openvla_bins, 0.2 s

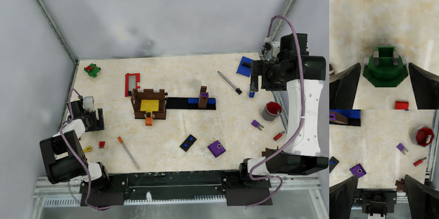R 353 -81 769, 2 -5 100, 100 -2 -2, 75. L -347 80 1056, -1 -8 100, 99 -11 0, 75. Camera 963, -4 -51 -86

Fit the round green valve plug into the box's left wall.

128 128 128 128 128 128 211 128 128 128 128 128 128 208
